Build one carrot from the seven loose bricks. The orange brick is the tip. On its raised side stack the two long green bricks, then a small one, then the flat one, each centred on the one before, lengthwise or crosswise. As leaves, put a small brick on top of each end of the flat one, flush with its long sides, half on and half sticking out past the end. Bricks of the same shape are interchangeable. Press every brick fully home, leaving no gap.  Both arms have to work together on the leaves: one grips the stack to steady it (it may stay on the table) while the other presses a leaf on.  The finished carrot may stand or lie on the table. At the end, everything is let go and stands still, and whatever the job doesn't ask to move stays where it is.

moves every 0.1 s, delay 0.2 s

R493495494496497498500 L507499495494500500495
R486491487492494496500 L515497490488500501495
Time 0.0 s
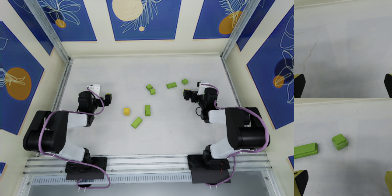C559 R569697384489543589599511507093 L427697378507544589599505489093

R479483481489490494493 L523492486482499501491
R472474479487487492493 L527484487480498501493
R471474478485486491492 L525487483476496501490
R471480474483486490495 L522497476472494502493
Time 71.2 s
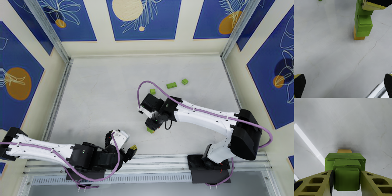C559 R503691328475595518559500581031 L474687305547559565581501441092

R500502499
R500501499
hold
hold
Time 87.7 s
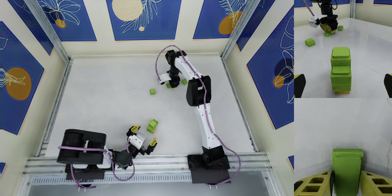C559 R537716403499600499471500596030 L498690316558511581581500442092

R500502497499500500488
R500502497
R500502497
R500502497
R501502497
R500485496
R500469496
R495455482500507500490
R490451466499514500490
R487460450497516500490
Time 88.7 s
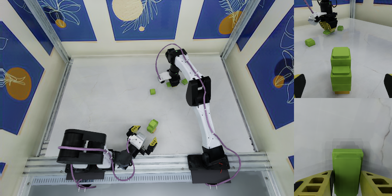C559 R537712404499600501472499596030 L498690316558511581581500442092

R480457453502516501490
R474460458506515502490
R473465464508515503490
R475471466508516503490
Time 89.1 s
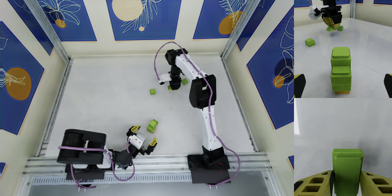C559 R536705390502600493487507599030 L498690316558511581581500442092

R477473467508516503490
R476473466508516504490
R476472465508516504490
R476472464508516504490
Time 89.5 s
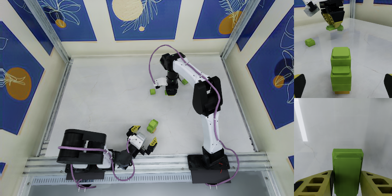C559 R531700377502600494502506600030 L498690316558511581581500442092

R477473463507516505490
R477474462507516505490
R478475462506516505490
R478476461506516505490
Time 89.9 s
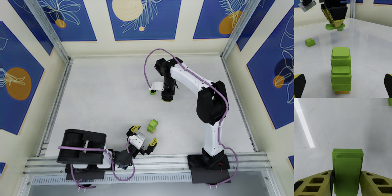C559 R525695365501600496517503599030 L498690316558511581581500442092

R479476460505516505490
R480477459505517505490
R480477458505517505490
R482478456504517505490
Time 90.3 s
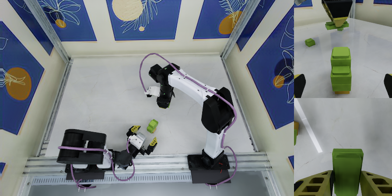C559 R519690353500600499530501595030 L498690316558511581581500442092

R483478456503517505490
R484480456502517504490
R487483457501516503490
R490486460500515502490
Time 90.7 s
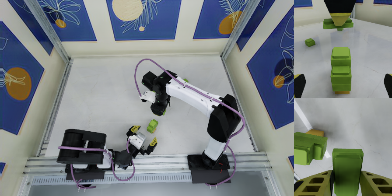C559 R513686342498600501542500591030 L498690316558511581581500442092

R494488465500513501490
R498489475500510502490
R500495483500506501490
R501499488501504501490
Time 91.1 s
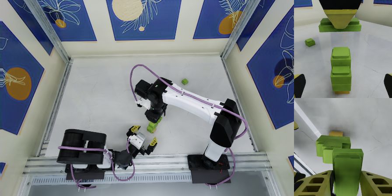C559 R508684331498600501555500583030 L498690316558511581581500442092

R500502489
R498504490
R496503493501499502490
R494504495
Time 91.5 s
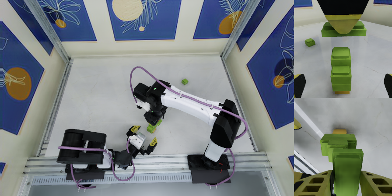C559 R508685328500600500560500580030 L498690316558511581581500442092

R492505495501499502490
R492507495
R493506495
R494504496
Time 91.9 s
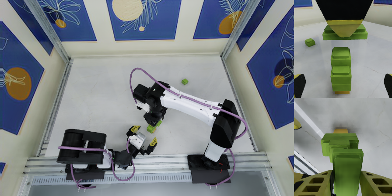C559 R508686328500600500560500580030 L498690316558511581581500442092

R495503495501498502490
R495503495501498502490
R495503495501498502490
R496503495501498502490
R496503495501498502490
R496503495501498502490
R496502495501498502490
R496502495501498502490
R496501496501498502490
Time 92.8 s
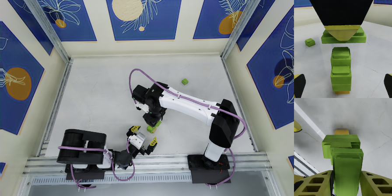C559 R507687327500600500561500579030 L498690316558511581581500442092

R497500498
R497499498
R498500497
R498499497
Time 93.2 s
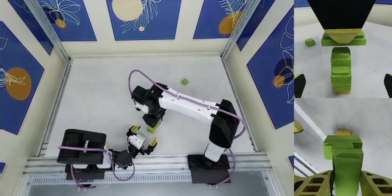C559 R507687327500600500560500580030 L498690316558511581581500442092

R498499497
R497499498
R497499497
R498499498
R498499498
R498499497
R497499497
R498499498
R498499498
R498499497
R496502498
R495505498501498502490
R494507499502498502490
R494509499501498502490
R494509499501498502490
R495507499501498502490
R496504498501498502490
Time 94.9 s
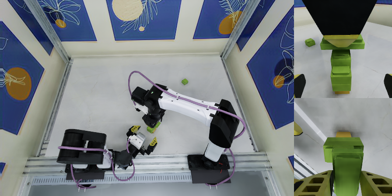C559 R506689327499600500560500580030 L498690316558511581581500442092

R496502498501498502490
R496501498
R497501498
R497501498
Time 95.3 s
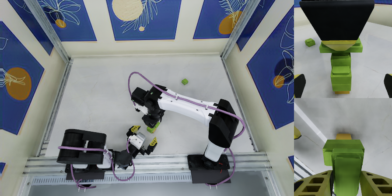C559 R506690327499600500560500580030 L498690316558511581581500442092

R497501498
R497501498
R497501497
R497501497
R498501498
R498500498
R499500498
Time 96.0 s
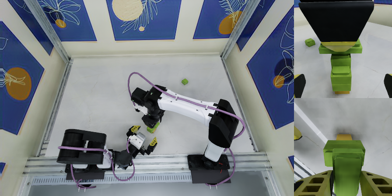C559 R505690327499600501560500580030 L498690316558511581581500442092

R499500498
R499500498
R499500498
R498500498
R498499498
R498498499
R499498500
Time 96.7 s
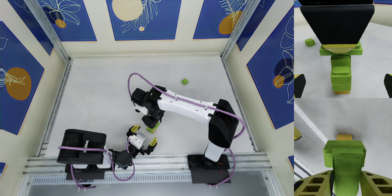C559 R505691327499600500560500580030 L498690316558511581581500442092

R499498499
R499498499
R499498499
R499498499
R499498499
hold
R500499500
R500502500500500499490
R501505500499500498490
R501510500498500496490
R501516500497500495490
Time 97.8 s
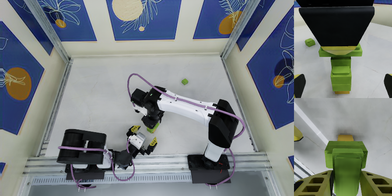C559 R505691327499600501559500581030 L498690316558511581581500442092

R503519496495500494490
R504519493494500494490
R506519491494500493490
R507520491494499493490
R508521488493499492490
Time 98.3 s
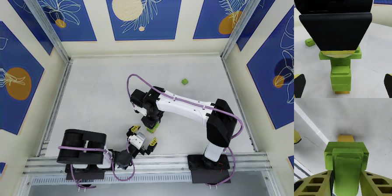C559 R505693327500600500559500581030 L498690316558511581581500442092

R509523486492499492490
R510524484491499491490
R511525482490499491490
R511525482490499491490
R511524482490499491490
R511524482490499491490
R511525482490499491490
R511525482490499491490
R511524482490499491490
R511524482490499491490
R511524482490499491490
R506513491495499495490
R501501499499500499490
R500500500500500500490
R500500500500500500520
R500500499500500500520
R500500499499500500514
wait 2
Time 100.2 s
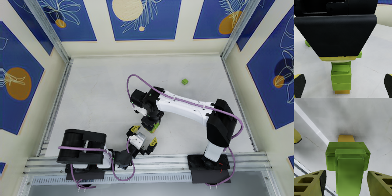C559 R505693327500600500559500581049 L498690316558511581581500442092

hold
R500493500501500502500
R500486500502500504500
R500477500504500507500
R500469500506500510500
R508469512505501509500 L503501505
R517474524504503506500 L506502511
R523487534502503502500 L509503515
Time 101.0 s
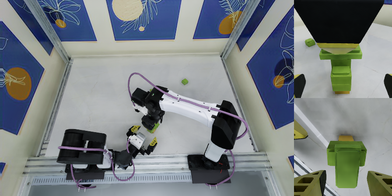C559 R504688327494600503559501581049 L498690316558511581581500442092

R527493540502504501500 L514500514500501499500
R526495539502503501500 L518496511500503498500
R518495528 L517494507500504497500
R516497529502500502500 L515497506500504499500
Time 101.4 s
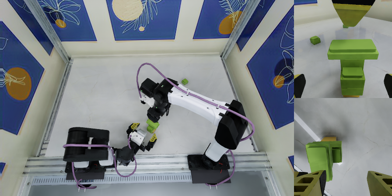C559 R511685336492600506563501578049 L498693321554513583584502445092

R517499533502501502500 L514500505500503500500
R520501540502502502500 L515500507501503500500
R515501534 L513501505501503500500
R512501535502501502500 L511500502501503500500
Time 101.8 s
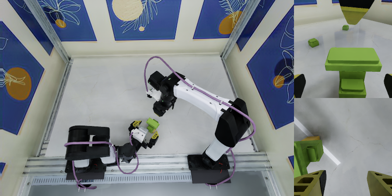C559 R519686344493600506565500576049 L500692324554512583584500445092

R513500537503501503500 L510496499501503499500
R516501544503502503500 L510493499501503498500
R514500537503502502500 L509494499501503498500
R513500537504501502500 L509494499501503498500
